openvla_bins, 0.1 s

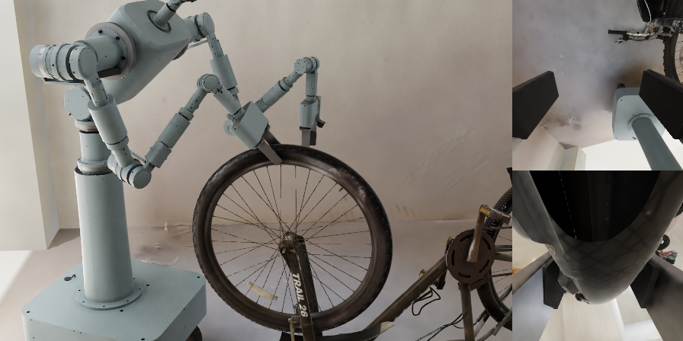R 70 -47 1855, 67 69 28, 23 -55 81, 48. L 197 -94 2248, -1 94 34, -34 32 -89, 88. Camera 1570, 0 -94 -34

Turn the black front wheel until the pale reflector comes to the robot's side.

133 128 127 128 126 132 133 128 128 128 128 128 128 251
